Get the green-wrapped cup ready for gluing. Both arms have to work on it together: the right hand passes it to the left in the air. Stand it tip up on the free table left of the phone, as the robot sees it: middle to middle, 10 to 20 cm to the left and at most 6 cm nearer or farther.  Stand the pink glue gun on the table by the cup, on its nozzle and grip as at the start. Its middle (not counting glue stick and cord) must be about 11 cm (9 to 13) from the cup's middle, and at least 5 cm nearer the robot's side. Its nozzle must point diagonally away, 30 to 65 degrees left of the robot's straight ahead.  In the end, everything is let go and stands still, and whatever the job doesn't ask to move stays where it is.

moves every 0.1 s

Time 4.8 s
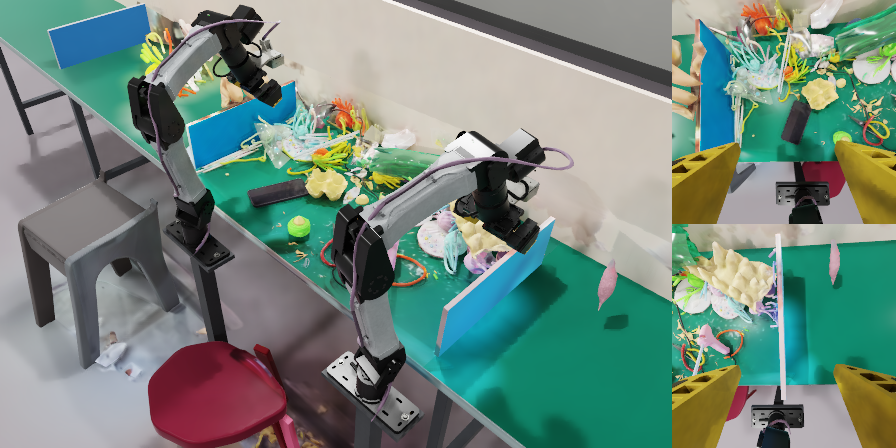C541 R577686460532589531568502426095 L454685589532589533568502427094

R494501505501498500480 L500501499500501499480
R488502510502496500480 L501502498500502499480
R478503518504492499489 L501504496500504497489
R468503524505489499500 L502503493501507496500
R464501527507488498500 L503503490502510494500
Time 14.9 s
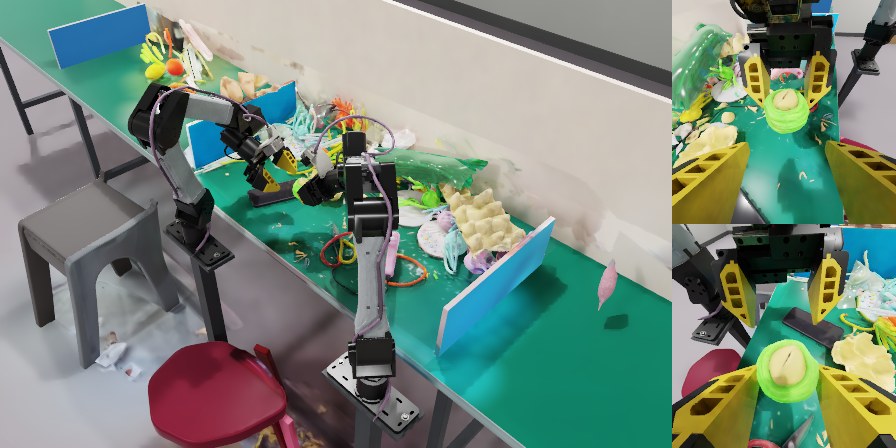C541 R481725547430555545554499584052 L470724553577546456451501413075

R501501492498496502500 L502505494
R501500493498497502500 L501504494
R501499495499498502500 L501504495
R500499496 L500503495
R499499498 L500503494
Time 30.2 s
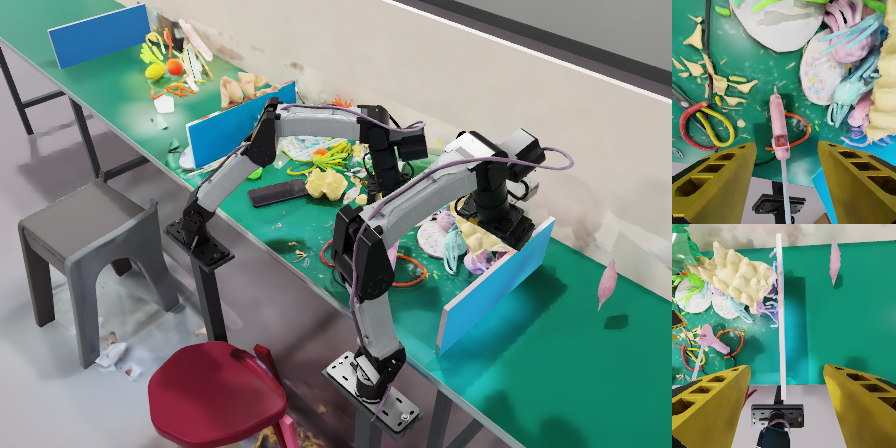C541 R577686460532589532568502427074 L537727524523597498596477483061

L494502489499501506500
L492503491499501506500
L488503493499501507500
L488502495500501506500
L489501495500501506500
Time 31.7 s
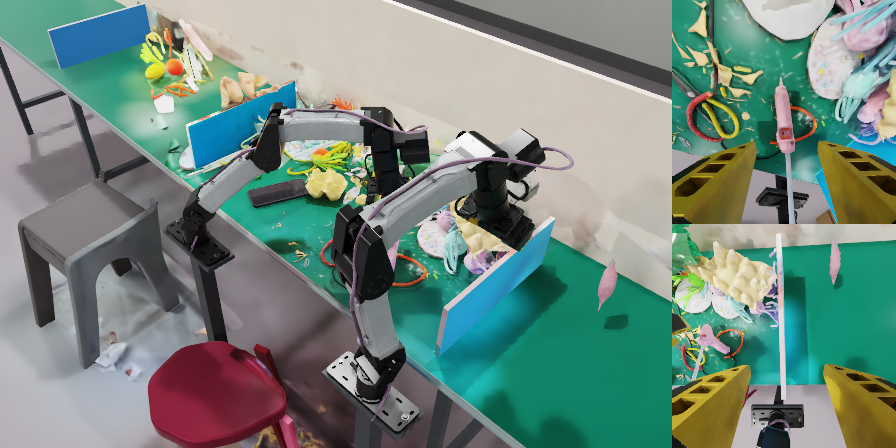C541 R577686460532589532568502427074 L535727521517598496597483483061

L502506500
L503512499501501501500
L504524498501502503500
L504534497502502504500
L504538498502502505500
L503537498502502505500
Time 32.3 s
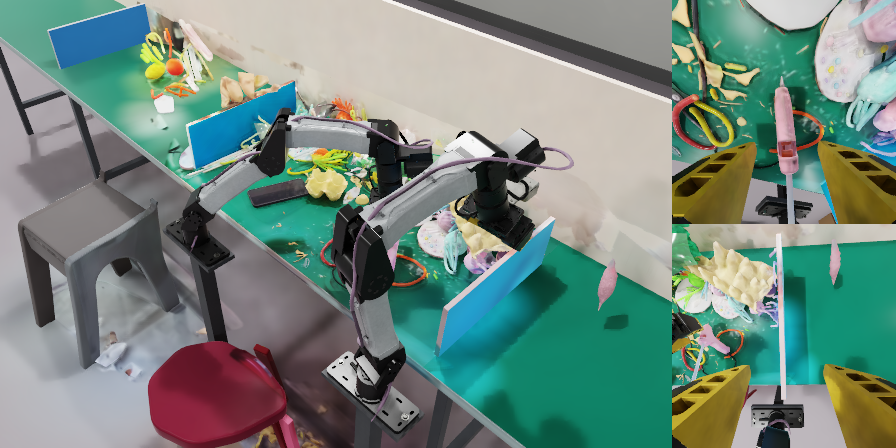C541 R577686460532589532568502427074 L536736520513599496597487482061

L503531500502501504500
L502526500502501504500
L501519501502501503500
L501515501502501502500
L502507502502501500494
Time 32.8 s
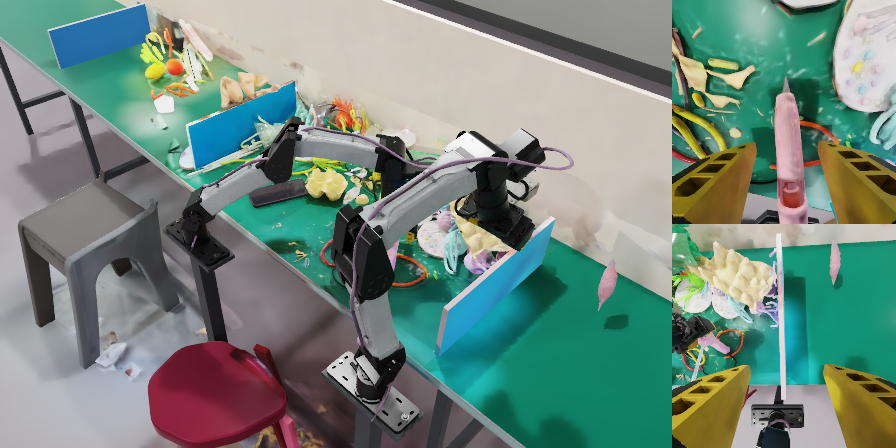C541 R577686460532589532568502427074 L536745520507600497598492481060

L502502502502501499494
L502500502502501499489
L501500502502501500489
L501500502502501500489
L500501503502501500489
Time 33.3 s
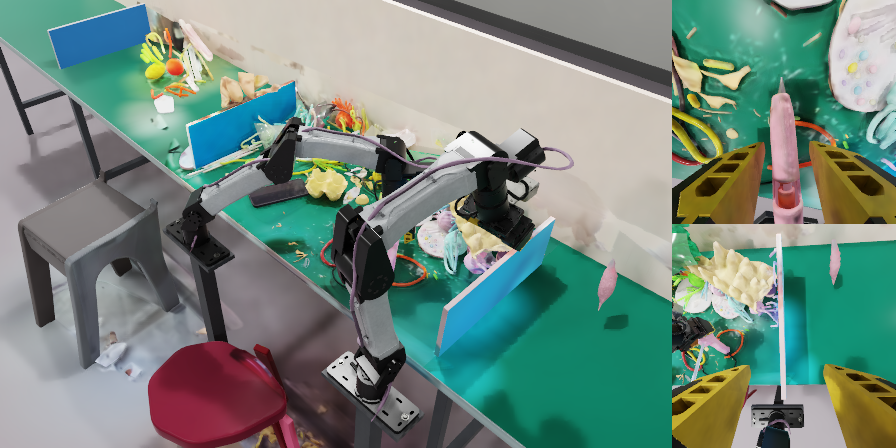C541 R577686460532589532568502427074 L537745519508600497598491481042

L498502503502501500489
L498501502501501501489
L498501501501501501489
L500498501500500500489
L500498500500500500489
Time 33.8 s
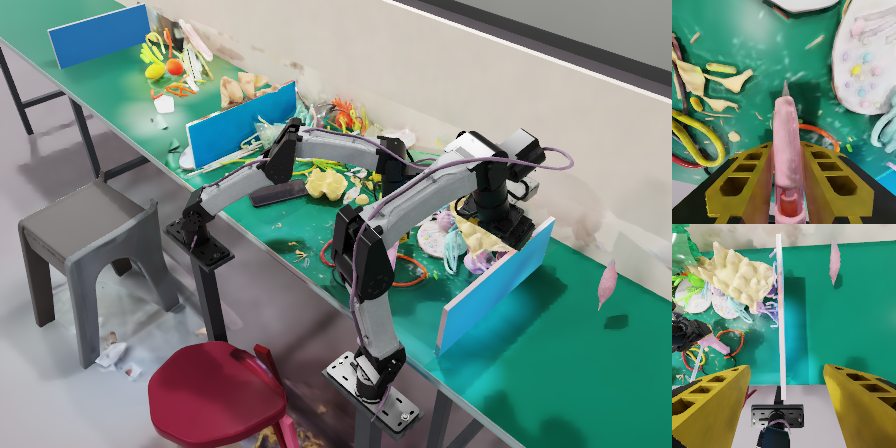C541 R577686460532589532568502427074 L536746520507600498598493480023

L500498500500500500489
L501498500500500499489
L501498500500500499494
L501499500500500499494
L498487500499500498494
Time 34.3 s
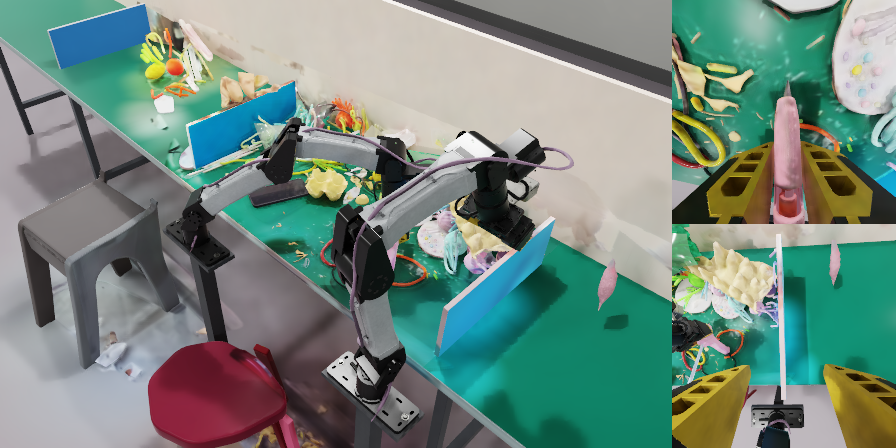C541 R577686460532589532568502427074 L536746520507600498598493480022

L496475500499500496504
L487464500499497496500
L478452499499494495500
L468451497499490495500
L463456495499486496500
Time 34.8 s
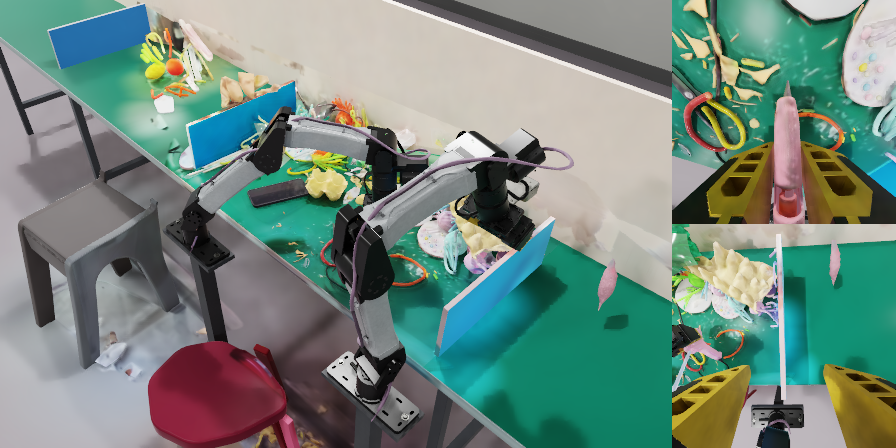C541 R577686460532589532568502427074 L528738520506600499598494484022

L460468494499483497500
L462477494499482498500
L462482495499481499500
L463481496499480498500
L462480499499481497500
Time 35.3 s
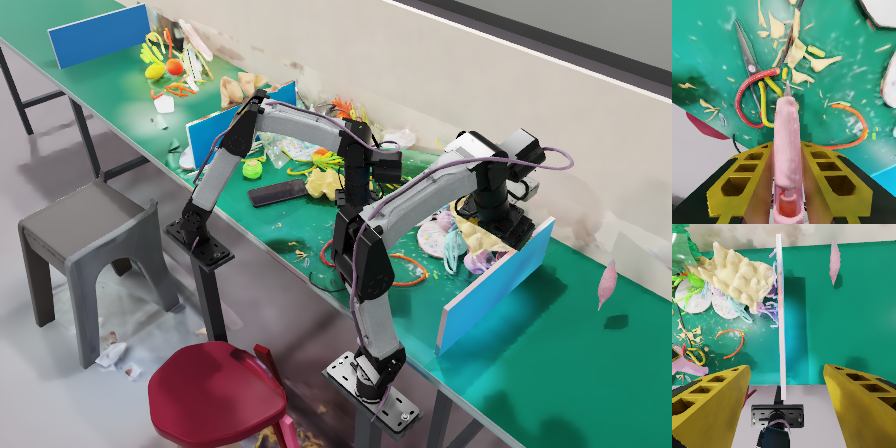C541 R577686460532589532568502427074 L513734518502600501600498500022

L461479501499482497500
L461481507499484497500
L462484511499486498500
L463488517499488498500
L464491521499491498500
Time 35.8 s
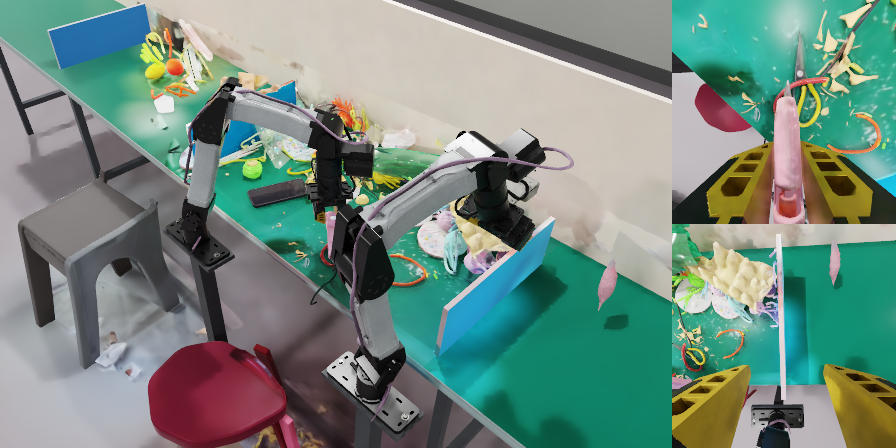C541 R577686460532589532568502427074 L495730521500600502599500515022

L466493528499492497500
L468493531499494496500
L470494532499497496500
L471495531499500496500
L471496530499501497500
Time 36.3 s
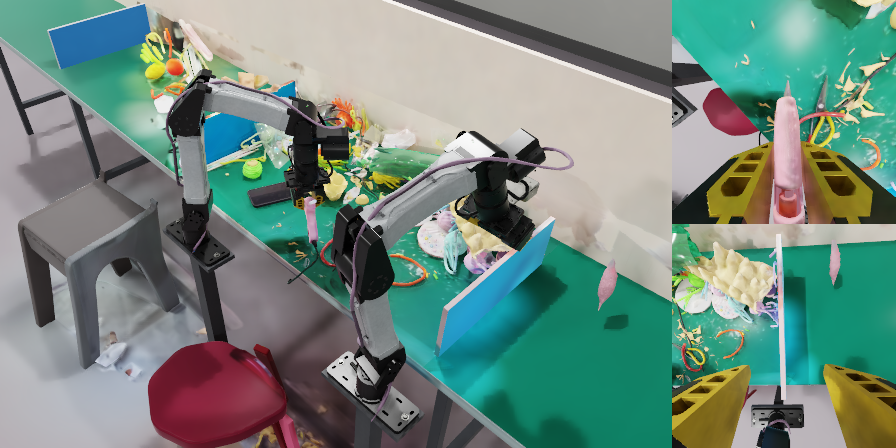C541 R577686460532589532568502427074 L482729534500600502597499523022

L470497529499502497500
L469498529499502497500
L468498529499502497500
L468499528499502497500
L469499527499503497500
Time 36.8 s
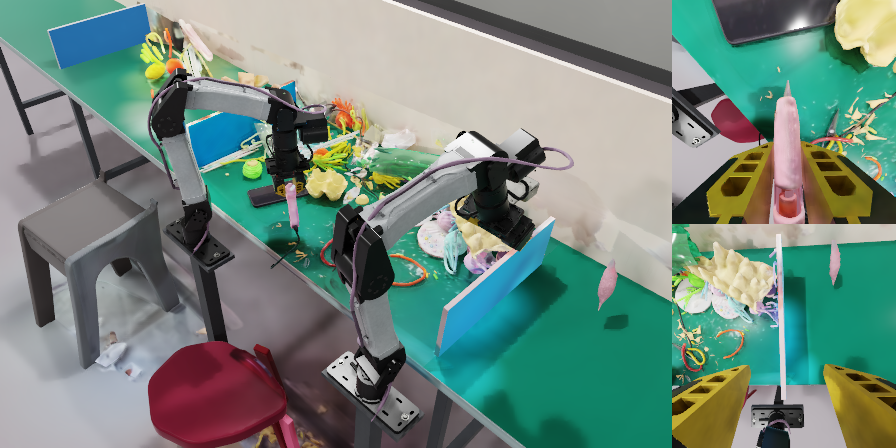C541 R577686460532589532568502427074 L470729547501600502597498524022

L469500527498504498500
L468501526498504498500
L468501526498504498500
L467501524498505498500
L467501524499505498500
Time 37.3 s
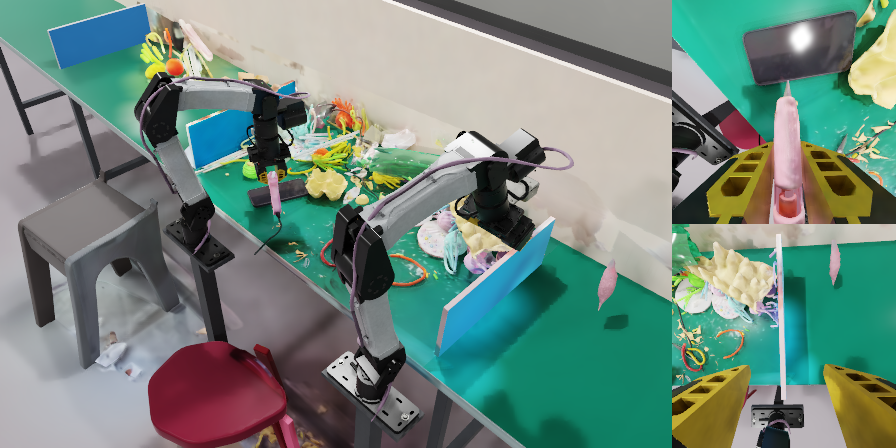C541 R577686460532589532568502427074 L459729559502600502597498525022

L467502523499505498500
L467502522498505498500
L468502523498505498500
L469502523499506498500
L469502522499506498500
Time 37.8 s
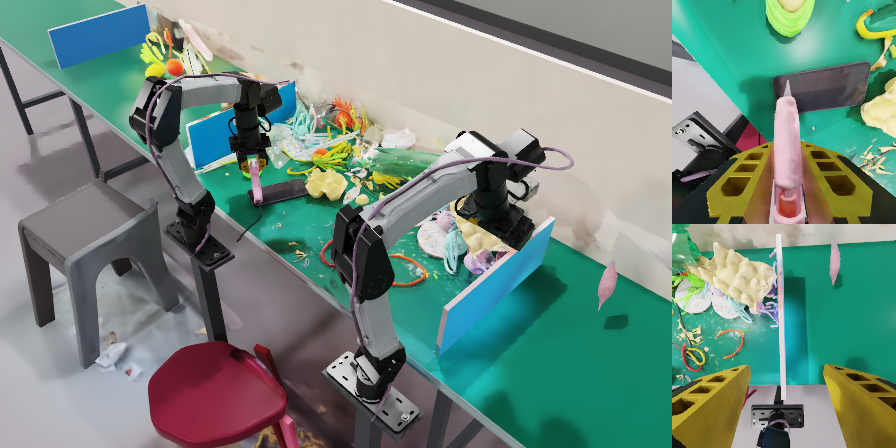C541 R577686460532589532568502427074 L444730573501600501597498525022

L470504523499506498500
L471504524499506498500
L482504516499506498500
L487508515500506497500
L491510515501505496500
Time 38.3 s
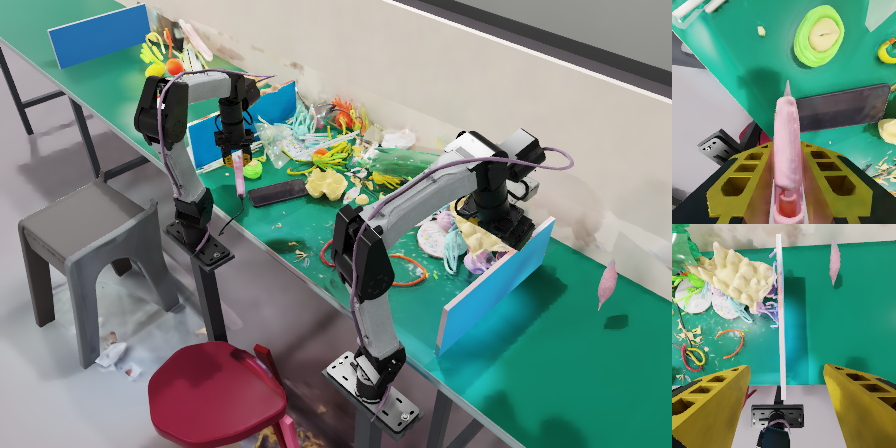C541 R577686460532589532568502427074 L434732581501600499598500522022

L490512517501503496500
L493511511501502497500
L496513506501502498500
L498514503
L498515503
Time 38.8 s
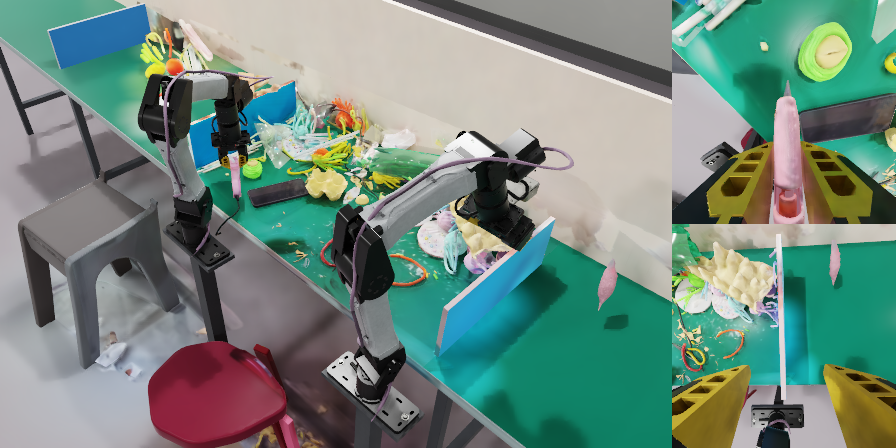C541 R577686460532589532568502427074 L431736584501600500598499519022

L498514503
L499512503
L499509503
L500509502
L500510501
